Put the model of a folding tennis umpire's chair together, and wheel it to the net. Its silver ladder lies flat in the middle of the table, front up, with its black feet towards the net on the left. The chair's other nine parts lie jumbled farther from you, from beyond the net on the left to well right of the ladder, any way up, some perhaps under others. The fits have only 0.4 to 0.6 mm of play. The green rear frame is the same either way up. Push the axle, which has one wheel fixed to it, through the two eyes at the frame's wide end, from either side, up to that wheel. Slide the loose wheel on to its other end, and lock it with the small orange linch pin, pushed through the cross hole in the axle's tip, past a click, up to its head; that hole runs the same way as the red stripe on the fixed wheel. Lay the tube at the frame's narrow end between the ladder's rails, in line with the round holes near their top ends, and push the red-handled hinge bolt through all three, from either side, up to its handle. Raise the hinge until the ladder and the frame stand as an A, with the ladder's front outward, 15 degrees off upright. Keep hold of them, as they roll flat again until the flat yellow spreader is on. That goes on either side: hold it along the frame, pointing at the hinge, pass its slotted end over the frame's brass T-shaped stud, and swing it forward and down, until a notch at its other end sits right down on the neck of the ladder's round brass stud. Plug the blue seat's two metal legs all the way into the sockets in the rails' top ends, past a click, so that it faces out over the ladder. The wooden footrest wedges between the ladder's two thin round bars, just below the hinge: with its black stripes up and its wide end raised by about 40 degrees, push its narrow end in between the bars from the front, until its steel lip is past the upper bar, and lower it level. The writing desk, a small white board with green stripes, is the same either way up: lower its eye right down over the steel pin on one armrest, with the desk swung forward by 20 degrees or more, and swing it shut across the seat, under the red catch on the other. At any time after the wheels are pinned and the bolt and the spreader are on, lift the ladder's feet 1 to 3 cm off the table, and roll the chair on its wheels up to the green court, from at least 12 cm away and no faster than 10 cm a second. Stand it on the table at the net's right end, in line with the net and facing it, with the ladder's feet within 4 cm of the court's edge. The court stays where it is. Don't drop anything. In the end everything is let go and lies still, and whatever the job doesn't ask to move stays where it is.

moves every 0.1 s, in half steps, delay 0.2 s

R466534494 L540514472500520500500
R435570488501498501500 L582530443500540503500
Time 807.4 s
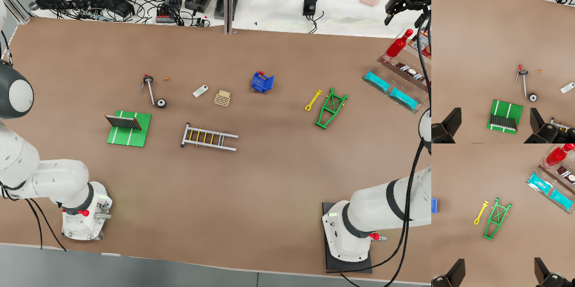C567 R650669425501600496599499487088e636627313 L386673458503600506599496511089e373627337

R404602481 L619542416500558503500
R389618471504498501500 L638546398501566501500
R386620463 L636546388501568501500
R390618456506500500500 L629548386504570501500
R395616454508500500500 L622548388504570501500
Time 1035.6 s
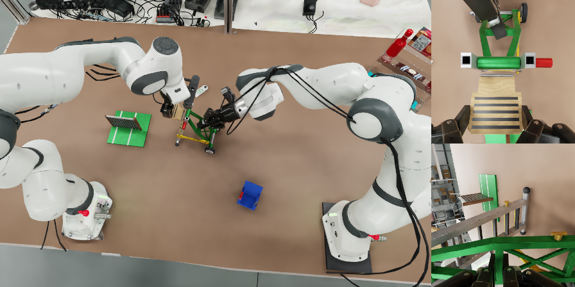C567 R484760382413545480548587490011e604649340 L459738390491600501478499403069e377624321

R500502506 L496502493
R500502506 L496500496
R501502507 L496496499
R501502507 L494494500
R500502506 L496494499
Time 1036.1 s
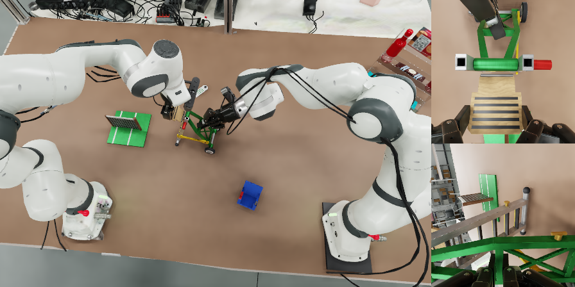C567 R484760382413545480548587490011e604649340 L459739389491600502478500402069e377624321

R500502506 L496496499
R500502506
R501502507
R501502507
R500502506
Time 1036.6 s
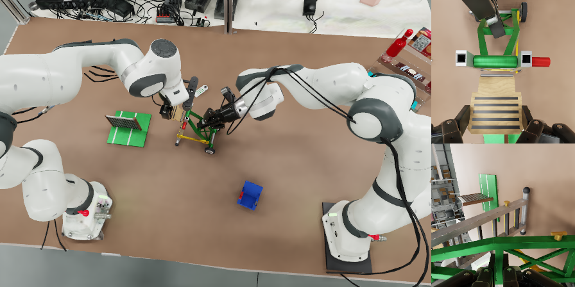C567 R484760382413545480548587490011e604649340 L458738389492600502478500402069e376624321

R500502506
R501502507 L504504501499502496490
R501502507 L507506502499504493490
R500502506 L508508500499504493490
R500502506 L507506499497504494490
R501502507 L507506496
R500502506 L509504494
R500502506 L509504494
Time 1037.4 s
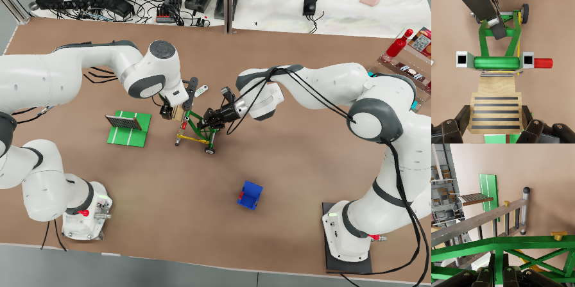C567 R484760382413545480548587490011e604649340 L459739390493600503478501402069e376624321

R500502506 L507504496
R501502507 L506502497
R501502507 L506502497
R500502506 L506502497
R500502506 L506502497
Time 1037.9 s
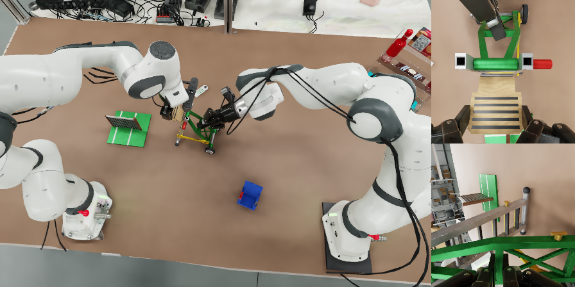C567 R484760382413545480548587490011e604649340 L459739389494600503477501403069e376624321

R500502506
R500502506
R501502507
R500502506
R500502506
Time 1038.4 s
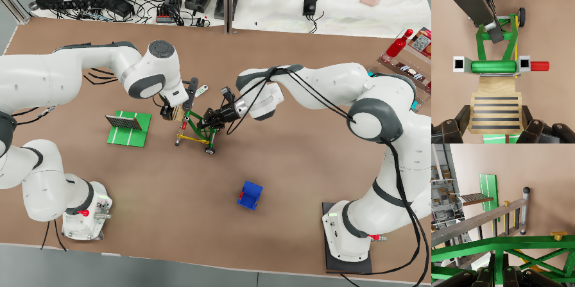C567 R484760382413545480548587490011e604649340 L460740389495600501476500403069e376624321

R500502506
R500502506
R500502506
R500502506
R500502506
R501502507
R500502506
R500502506
R500502506 L503500503
R500502506 L503502503
R500502506 L506504503
R500502506 L507506502
R500502506 L508508500
R500502506 L508508500
R500502506 L511508500
R500502506 L513508499
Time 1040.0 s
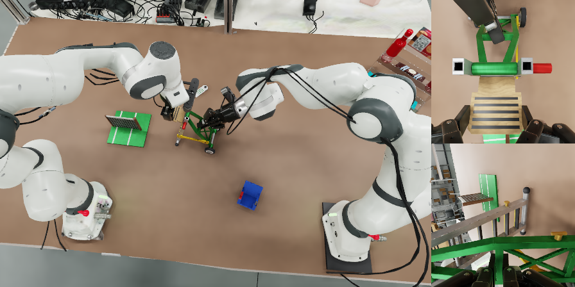C567 R484760382413545480548587490011e604649340 L460741389495600501477500403069e377624321

R500502506 L516510496
R500502506 L518512496
R500502506 L520512495
R500502506 L523516495
R500502506 L524518496
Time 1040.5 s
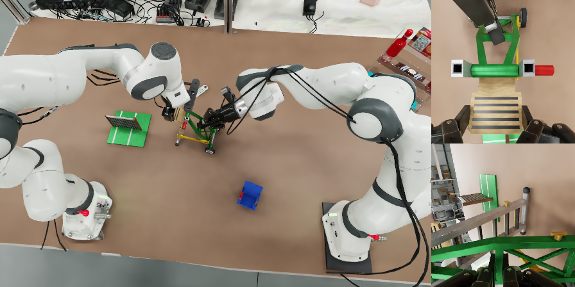C567 R484760382413545480548587490011e604649340 L461742389495600501477500403069e378624322

R500502506 L520514498
R500502506 L517514497
R500502506 L517514497
R500502506 L514512497
R500502506 L513510499
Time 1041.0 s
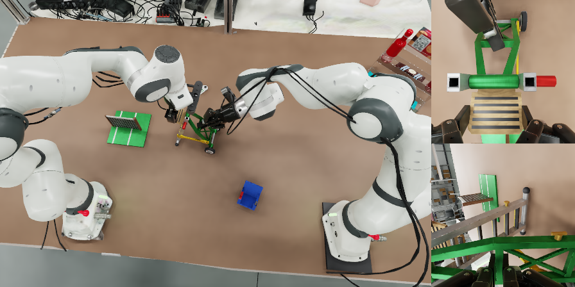C567 R484760382413545480548587490011e604649340 L463744388496600501477500403069e381624322

R500502506 L510506499
R500502506 L507506499
R500502506 L506504500
R500502506 L506504500
R500502506 L506504500
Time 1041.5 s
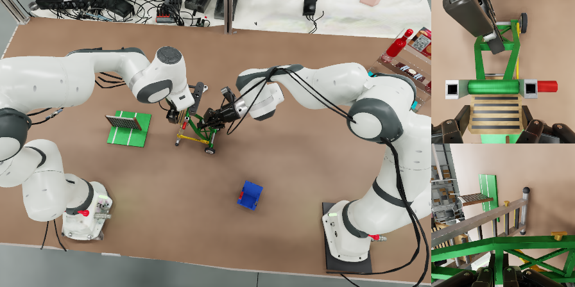C567 R484760382413545480548587490011e604649340 L464745388496600501476500403069e382624323

R500502506 L504504499
R500502506
R500502506
R500502506
R500502506 L500504500497498491490
R499502504 L496506501495500480490
R499502504 L494508503493500470490
R499502504 L491510503492502463490
R494502503 L490510501494502459490
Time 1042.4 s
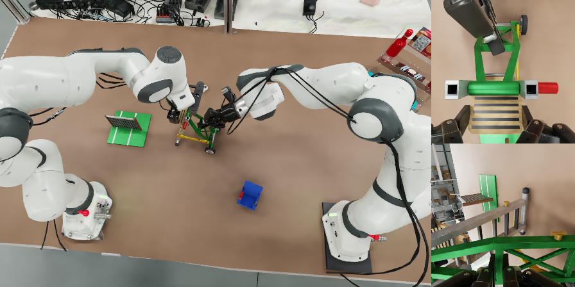C567 R485760382413546481548587490011e605649340 L465746388498600499477499403069e382624323

R493504501 L489512500494502459490
R494504500 L490512498495502457490
R494504500 L490512498496502459490
R494504500 L490512498496502459490
R494504500 L490512496496502462490
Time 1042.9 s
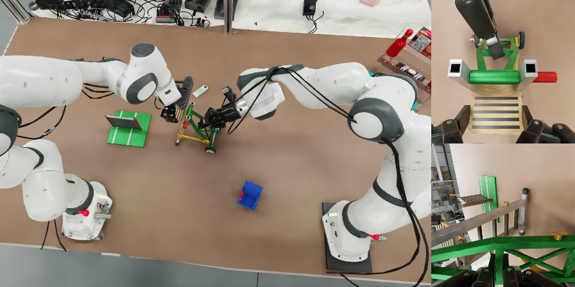C567 R485760383413546481548587490011e605649340 L465747389521598493477498403069e376624322

R494504500 L490512496496502462490
R493504498 L490512496496500462490
R493504498 L492512494496500462490
R493504498 L492510494496500462490
R493504498 L493508496499500473490
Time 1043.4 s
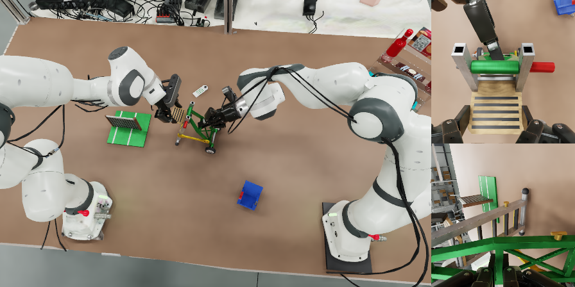C567 R485760383413545481548587490011e605649340 L464749389543589488477498403069e372624323

R493504498 L493504496502502484490
R493504498 L493502496503502494490
R493504498 L493502496
R493504498 L493500496
R493504498 L493500496
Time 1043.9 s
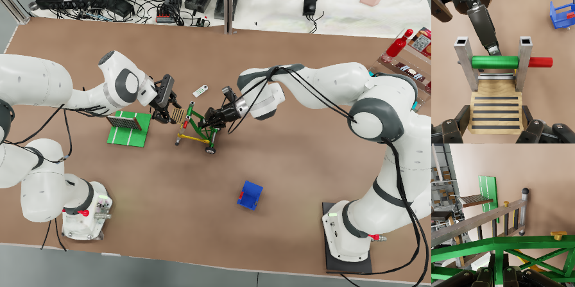C567 R485760383413546481548587490011e605649340 L464750389554583486477499403069e371624324

R493504498 L493500496
R493504498 L493500496
R493504498 L497500497501500499520
R493504498 L500500500500500500520
R493504498 L500500500500500500520
R494502500 L500500500500500500513
R494502500 L486476503
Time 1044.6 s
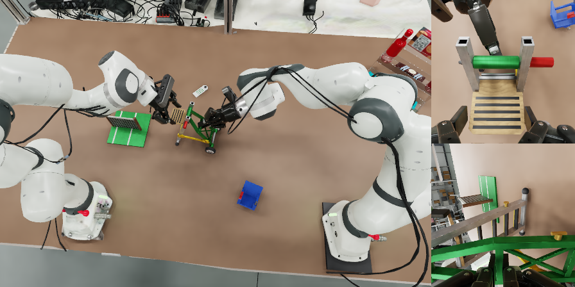C567 R485760383413546481548587490011e605649340 L464750390554583487477499403080e371624324

R494502500 L472452505
R494502500 L483416494500510500500
R494502500 L499384482501520499500
R494502500 L538366455503536500500
R494502500 L566364439506546503500
